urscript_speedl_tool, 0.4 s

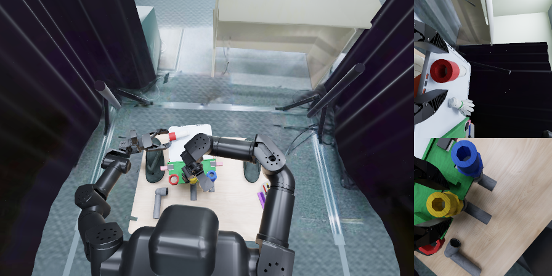R -56 1035 291, -2 100 2, -81 -1 -59, 51. L -188 1040 509, 95 7 31, 31 0 -95, 67. Camera 1233, 1 90 44, 100 -1 0

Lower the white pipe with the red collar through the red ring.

speedl(in_tool([-0.002, 0.003, -0.099, -0.17, 0.10, 0.34]), a=5) # right
rq_move(92) # right
speedl(in_tool([0.001, 0.001, 0.017, -0.02, 0.00, -0.01]), a=5) # left
rq_move(182) # left
